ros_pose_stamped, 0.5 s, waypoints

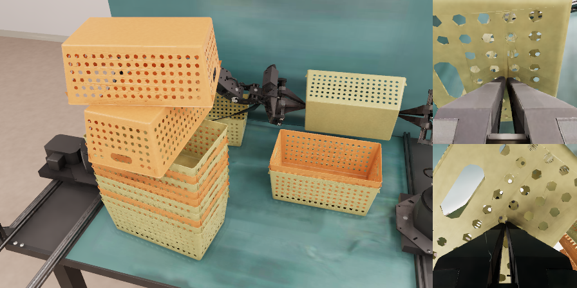R 292 -360 165, 32 93 -18, -60 5 -80, 0. L 291 -80 155, 24 -95 -20, -91 -15 -39, 0. Camera -789 -166 807, 75 26 -60, 30 -95 -4
right_pose: {position: {x: 0.2919, y: -0.3596, z: 0.1649}, orientation: {x: -0.683, y: 0.350, z: 0.093, w: 0.634}}
right_gripper: {position: 0.0000}
left_pose: {position: {x: 0.2906, y: -0.0795, z: 0.1546}, orientation: {x: 0.503, y: -0.590, z: 0.567, w: 0.279}}
left_gripper: {position: 0.0000}

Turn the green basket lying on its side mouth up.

right_pose: {position: {x: 0.2415, y: -0.3290, z: 0.1923}, orientation: {x: -0.662, y: 0.160, z: 0.072, w: 0.729}}
left_pose: {position: {x: 0.2112, y: -0.0730, z: 0.2143}, orientation: {x: 0.303, y: -0.622, z: 0.675, w: 0.256}}
